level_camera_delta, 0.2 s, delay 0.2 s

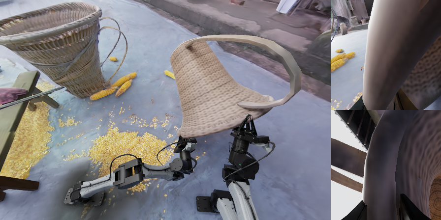R 349 450 330, 27 -59 76, 14 80 58, 27. L 114 700 381, -7 -9 99, 97 23 9, 21. Camera 900, 2 77 63, 100 -2 0

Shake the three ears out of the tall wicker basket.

R525528491496507507473 L514529500502504512479
